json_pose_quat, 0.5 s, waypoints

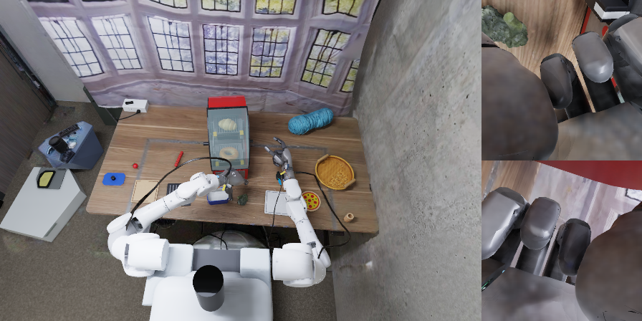R 655 -188 156, 51 86 7, -80 44 40, 95, tips -58 -112 235, -58 -227 235, -15 -137 142, 7 -135 145, 23 -142 130. L 424 -30 86, 0 0 -100, 82 -57 0, 95, tips -48 113 231, -51 224 231, -12 139 145, 10 140 147, 28 145 133. Camera -161 -49 1350, 52 0 -86, 4 -100 2
{"right": {"position": [0.655, -0.188, 0.156], "rotation": [0.547, -0.210, 0.649, 0.485], "gripper": 0.095, "thumb": [-0.058, -0.112, 0.235], "index": [-0.058, -0.227, 0.235], "middle": [-0.015, -0.137, 0.142], "ring": [0.007, -0.135, 0.145], "little": [0.023, -0.142, 0.130]}, "left": {"position": [0.424, -0.030, 0.086], "rotation": [0.000, -0.887, -0.463, 0.002], "gripper": 0.095, "thumb": [-0.048, 0.113, 0.231], "index": [-0.051, 0.224, 0.231], "middle": [-0.012, 0.139, 0.145], "ring": [0.010, 0.140, 0.147], "little": [0.028, 0.145, 0.133]}}

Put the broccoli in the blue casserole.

{"left": {"position": [0.409, -0.060, 0.060], "rotation": [-0.001, -0.887, -0.461, 0.001]}}
